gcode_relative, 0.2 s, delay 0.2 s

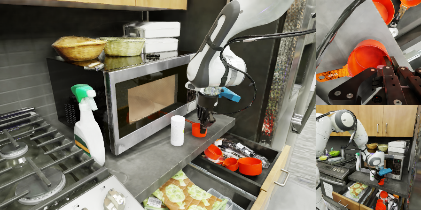R 542 -198 38, 5 1 -100, -86 52 -4, 5. Camera 147 451 451, 66 -65 -38, -70 -71 1

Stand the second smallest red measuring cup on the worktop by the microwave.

G91 G1 X0.0 Y0.0 Z0.0 A0.2 B-0.1 C-0.1 S0.3
